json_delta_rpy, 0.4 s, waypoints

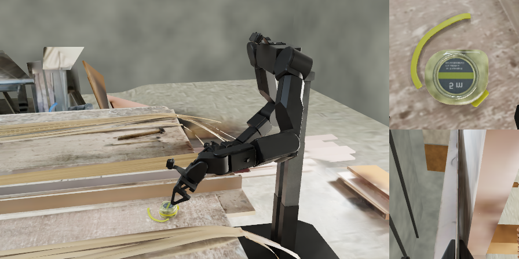R 443 -89 9, 95 32 2, 2 -1 -100, 2. L 628 438 90, 53 -21 -82, -36 -93 0, 99. Base. Camera 778 1684 803, -16 -93 -34, -99 17 0

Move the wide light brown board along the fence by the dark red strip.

{"right": {"position": {"x": -6.0, "y": 3.4, "z": -10.2}, "rotation": {"roll": 0.1, "pitch": 1.6, "yaw": 0.5}, "grip": 0.00}, "left": {"position": {"x": 1.5, "y": -1.9, "z": -1.5}, "rotation": {"roll": -0.1, "pitch": 0.1, "yaw": 0.0}}}
